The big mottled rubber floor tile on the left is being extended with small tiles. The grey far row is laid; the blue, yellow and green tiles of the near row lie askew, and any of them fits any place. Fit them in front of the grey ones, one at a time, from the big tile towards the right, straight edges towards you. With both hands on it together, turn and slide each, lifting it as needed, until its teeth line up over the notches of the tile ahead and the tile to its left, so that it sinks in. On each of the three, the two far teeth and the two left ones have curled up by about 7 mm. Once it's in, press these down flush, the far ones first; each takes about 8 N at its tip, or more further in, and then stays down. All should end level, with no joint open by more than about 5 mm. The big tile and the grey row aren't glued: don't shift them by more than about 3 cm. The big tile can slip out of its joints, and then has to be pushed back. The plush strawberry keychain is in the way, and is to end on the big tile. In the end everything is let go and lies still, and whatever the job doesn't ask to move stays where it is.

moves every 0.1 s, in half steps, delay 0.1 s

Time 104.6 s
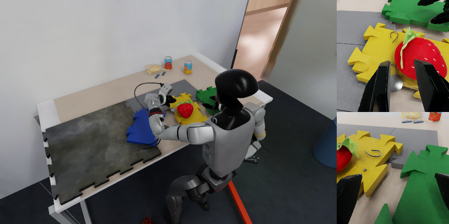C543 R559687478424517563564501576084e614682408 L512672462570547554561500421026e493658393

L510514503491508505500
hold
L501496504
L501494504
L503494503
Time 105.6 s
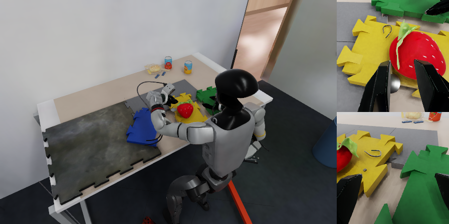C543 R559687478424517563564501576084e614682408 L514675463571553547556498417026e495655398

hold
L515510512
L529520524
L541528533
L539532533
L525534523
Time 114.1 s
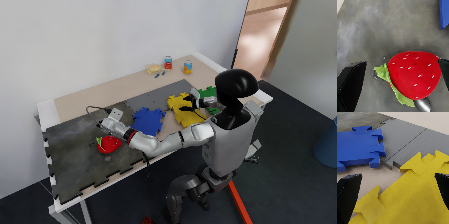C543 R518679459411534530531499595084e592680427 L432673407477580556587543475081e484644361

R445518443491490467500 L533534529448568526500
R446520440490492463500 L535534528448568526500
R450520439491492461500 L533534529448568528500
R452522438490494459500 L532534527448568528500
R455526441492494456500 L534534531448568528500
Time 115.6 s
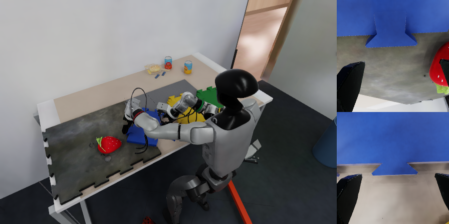C543 R492689431442581512520500598084e554661424 L446688421466594504482497402083e485643382

R496494495 L506498511
R497496497 L505498509
L504498507
L504498505
L501498504
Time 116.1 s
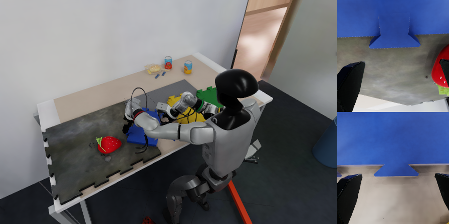C543 R491688431442580512519498598084e554661424 L447688422467594505482499402083e485643383

hold
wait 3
R494518500 L496518506
R487534500501498502500 L492534513503500501500
R488546502 L490546508
R495548504 L490546495
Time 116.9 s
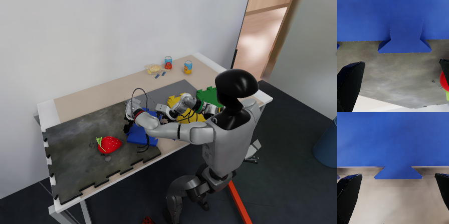C543 R490691431441580512518498598084e555661424 L447691425468594508481502402083e486644385

R498534501 L493536492
R501522502 L496526493
R501512502 L496514495
R501508502 L497510492
R501504502498502501460 L497506492496500501460
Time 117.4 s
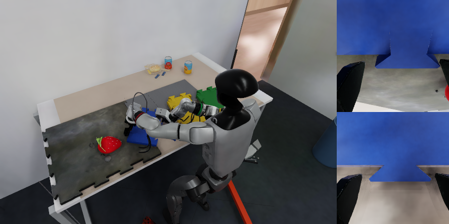C543 R490697431441580512518498598084e556663424 L447697425467594508481502402083e486646386

R501502502498502501460 L497504492496500501460
R501502502498502501460 L498504494496500501460
R503502501498502501460 L499502496498500501460
R503502501498502501460 L499502496498500501460
R503502501498500501460 L499502498498500501460
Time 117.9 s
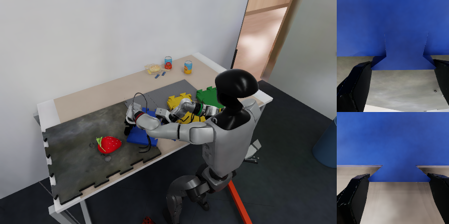C543 R490697431441580513518498598066e556663425 L447697424467594507482501402065e486646385

R512490504499494498490 L511492488498494501490
R521478506499486498490 L523482480499486498490
R534476506499474498490 L541480471501476497490
R539478510500468500490 L548480467502468499490
R540484512503466501490 L554480467503464501490
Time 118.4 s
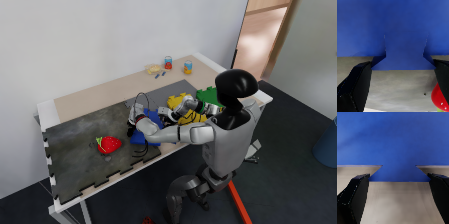C543 R494696431441581505509500600066e559663429 L452697420468595503490500400066e485648379

R539488510503464503490e547476564 L556480466503464503490
R537488511503464503490e549468564 L556482466503464503490
R537490509503464503490 L556482466503462503490e496480470
R532488508501464504490 L556482466501462504490e495470480
R532490508503464503490 L560488465501462504490
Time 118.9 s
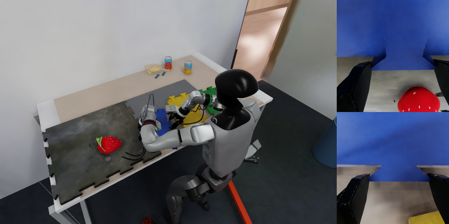C543 R504695434442581489483501599066e570659441 L465696413468595494515499401066e484649370

R535494509504464501490 L564494465503462501490
R531490511503462503490 L562492466503462503490
R531490511503462503490 L565494467503460501490
R530492509503462503490 L567498467501460502490
R521492506501470504490 L553500469501466502490
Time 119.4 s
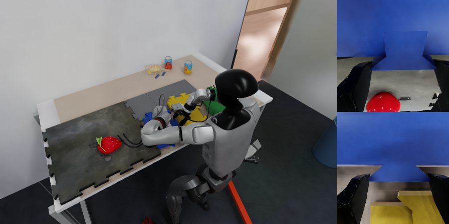C543 R512695437446581475459501591066e578653447 L480694407470594486539499408066e483642372

R514492504501476504490 L540502474501472502490
R503488501502486506490 L516500486501482502490
R496484506504494505490 L503498497503490503490
R493484504504498505490 L496498501503494501490
R493484504 L494498502503494501490
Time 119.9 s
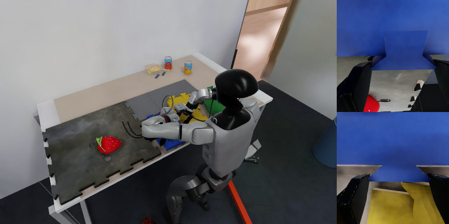C543 R516696437450581469448501586066e582652449 L487695403471594482550498413065e484639377

R491484505 L494496502
R491484505 L494496502503496503490
R491484505 L494496502503496503490
R491484505 L494496502503496503490
R492484507 L493496504
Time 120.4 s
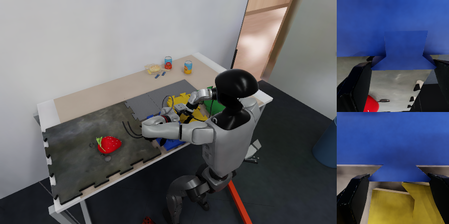C543 R516696437450581469448501586066e581652449 L488695403471594482550498414065e484639377

R492486507 L493496504
R491486505 L493496504
R475486506506496504490 L479498501507494502490
R458486506508494506490 L466502499509490501490
R456490508508496504490 L461506498507492502490
R464496506 L467506503506494500490
R477494506 L479502505504496501490e500486494
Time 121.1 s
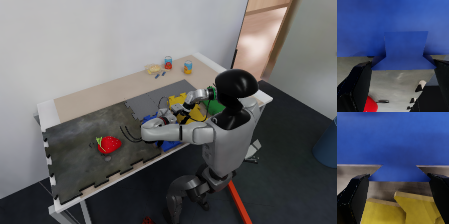C543 R511696436451582469446499584066e577651448 L483697402472594483552500415066e483639374

R484490508 L487496504e499486498
R490488508 L492496503
R491490503 L494498500
R491490503 L494496502
R491490505 L494496502
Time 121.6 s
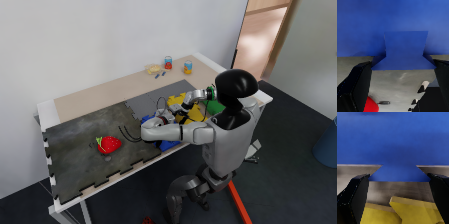C543 R510696437451582470446499584066e575651447 L482697402473595483553500415065e483638373

R492490503 L494496502
R492490503 L496496501
R494492502 L496498501
R496494501
R496496501
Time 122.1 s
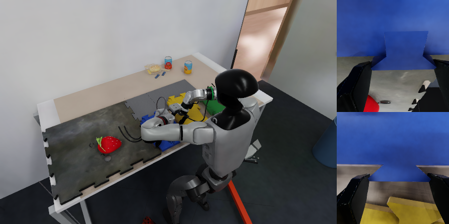C543 R509696437450582470446498584066e575651447 L482696403472595484553501415065e483638373

R497496499
hold
hold
hold
R499508498496500499490 L499504498498500501490
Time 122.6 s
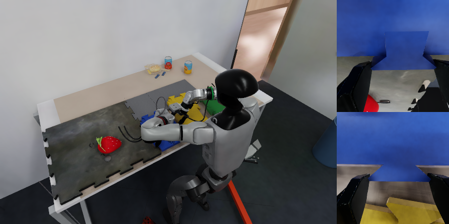C543 R509695437450581470446497584066e575651447 L481696403472595484554502416065e483638373

R501516496 L499510496496502501490
R497520497 L497514497
R497522497 L496516499
R496520501497500499490 L494514502
R497522503 L496514506e500494513
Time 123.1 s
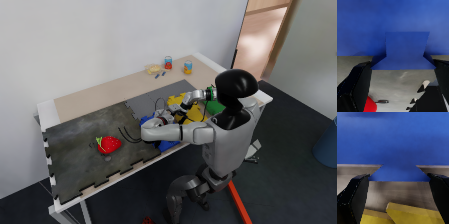C543 R508696437449580468445498584066e574652446 L480697402471594482555501417065e483638373

R501526502496502501490 L499516504496504501490e502494518
R505530503 L503520501495504504490
R506526498 L504518499495504504490
R508524499 L504516499496506499490
R508520499496502495514 L506510498497508497514
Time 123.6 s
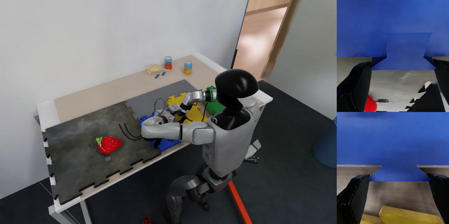C543 R506698438446578468445497584066e574653446 L479698403469593481557502418066e484637376

R510516499496502495514 L506506498497508497512
R510492499498502494512 L508482499497508497510
R515468501497504492500 L514458497494510496500
R539456508499506492500 L510452524508500485500e504460494
R561456511499508492500 L505464547519490475500e504472499
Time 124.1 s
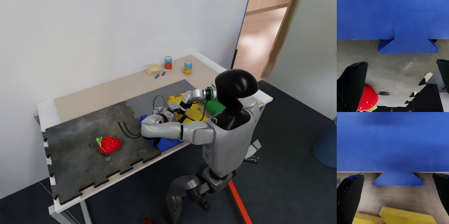C543 R506693438445577468445496584078e576651447 L477693404468593483558505419076e484635375

R604482522501510491482 L504488579532474457460
R631504525504512492482 L498498606545466453460
R649520530504514492489 L496502626557462449460
R647522524504512494500 L494498633561460450463
R643520523505510496500 L493494635563460449475
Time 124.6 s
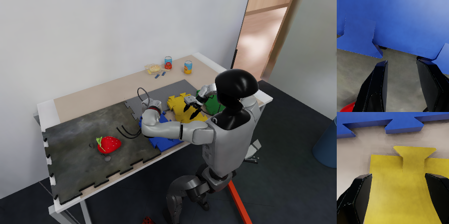C543 R534689446444580478455493589060e601646448 L474690424498600510582507443016e484636378

R644518525505510496500 L492492638564458451491
R616516520503508497500 L493490616554466460500
R592514517502506499500e566476452 L494490595544474468500
R548514505e531492475 L500490557528490482500
R527512506 L509492533516500492500
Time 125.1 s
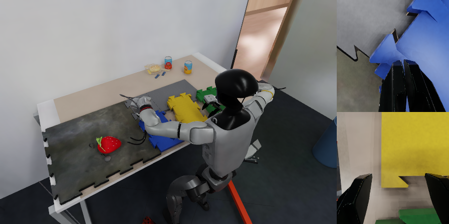C543 R555690450442580483460490591060e620640440 L470690444514590542595499470003e486642386

R512510504498504494500 L515492518509508497500
R520518502497506491500 L518494515508510497500
R522520501496506489500 L515496514506510498500
R522520501497506491500 L518496515506510498500
R517518501496504493500 L514498510504506499500
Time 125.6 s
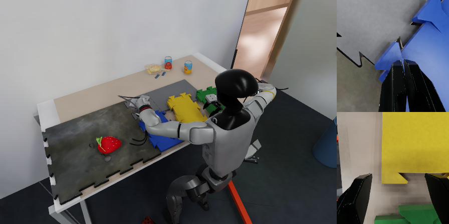C543 R556689451441579484460489591060e622640439 L470690446515588546596499471003e486643387

R511512501496504495500 L511498509
R504506501 L508498506
R502504499
hold
hold
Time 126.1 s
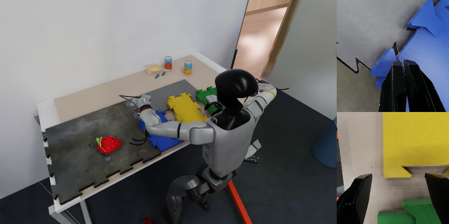C543 R558691451443581484461491592060e622640439 L472689447517587546595498469003e486643386

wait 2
R486472484500498500500 L505488477499510504540
R471446470500496500500 L510474454496522508540
R434450431499492503500 L520482415493538511540
R411474406496490501500 L530500395489548512540
R400496386494486500500 L535510380488556515536
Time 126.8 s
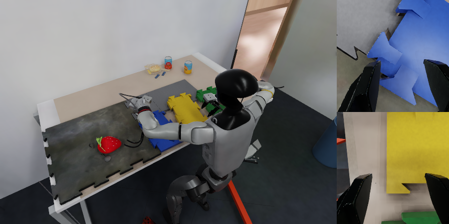C543 R546684441441579480456490589060e614641442 L472686434517590540589503454063e485639376

R406502390497488497500 L544508386490560514520
R410520396498490494500 L541508385490560514506
R411532399498490494500 L539508385490560514500
R434548431500496494500 L533508404493550511500
R454556457503498495500 L526508426494540508500
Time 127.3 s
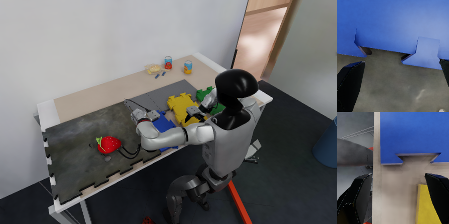C543 R526686419443577471447493585060e589653449 L479688410521594526565506424083e486631358

R478540484 L514506459497522505500
R488518496 L504506480497510503500
R497504503 L499506490
L495506491
L495504491
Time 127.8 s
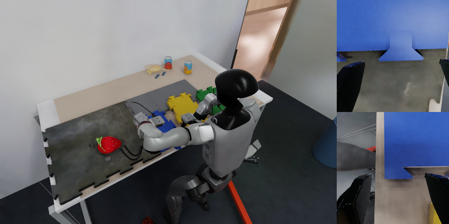C543 R522692415445579472447493585060e582657447 L483688404522595522553507415083e489627354

L493504492
L494504494
L494502496
hold
hold
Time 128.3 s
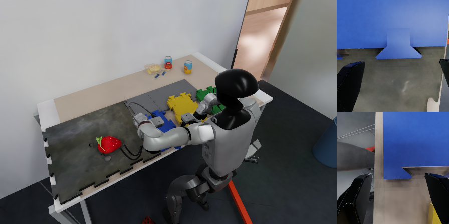C543 R522692415445579472447493585060e582657447 L482689403522595521553506416083e489627354

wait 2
R496516501 L497516505
R491534503501498502500 L497534510
R493546504 L497546510
R497548505 L499548503
R499536503 L498536501
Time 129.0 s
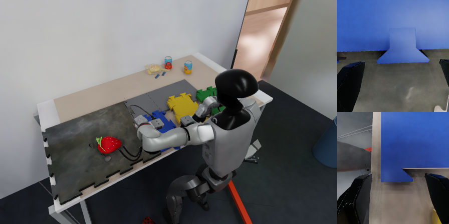C543 R521698415444578472446492584060e583659446 L481695404522595521554507416083e487630355

R499526503 L500524500
R499514503 L502514499
R500506500 L504508499
R502502499500500500460 L504504501497502499460
R502502499500500500460 L504504501497502499460
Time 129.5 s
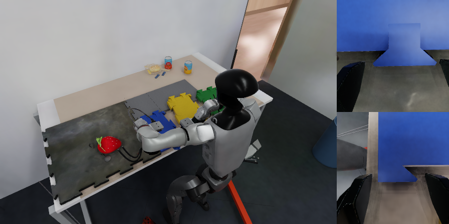C543 R520701416444578473446491584054e584660445 L481697404521595521554507416076e487631356

R502502499500500500460 L504504501497500499460
R501502502500500500460 L503502501500500500460
R501502502500500500460 L503502501500500500460
R500502500500500500460 L503502501500500500460
R503494501501502497490 L503498501501500497490
